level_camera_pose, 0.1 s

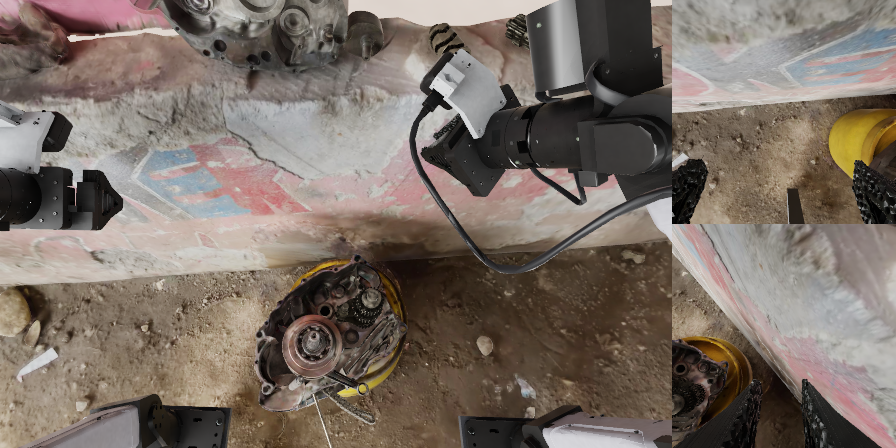R 119 357 281, -45 74 50, 62 -14 77, 28. L -337 393 228, 2 90 44, 100 -1 -3, 94. Camera 705, -2 90 44, 100 2 0
R530589320455574550562486577028 L416598307502590544600499497094

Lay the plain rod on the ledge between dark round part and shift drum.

R526590314458580544550480584028
